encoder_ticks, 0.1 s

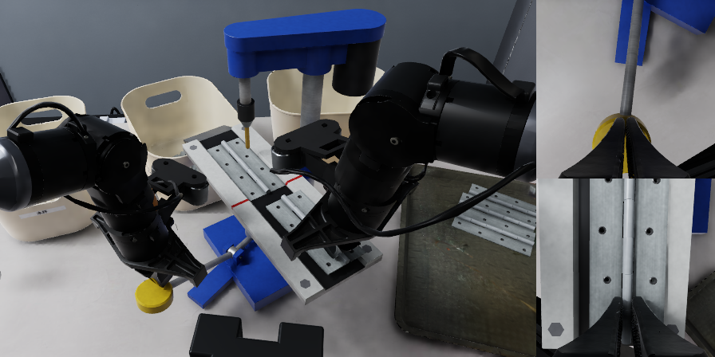R joints 56 79 -65 -5 66 20, 200 -92 199, 22 11 -97, 48 -88 1, 7. L joints -47 89 -60 0 60 -2, 228 120 122, 10 -8 -99, -61 -80 0, 0. Camera -116 6 597, 73 -5 -68, -7 -100 0
2680,2948,1311,1991,2801,2279,7,1517,3060,1371,2050,2728,2029,0

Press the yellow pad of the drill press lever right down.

2705,2946,1293,1978,2797,2313,0,1517,3060,1370,2050,2728,2029,0
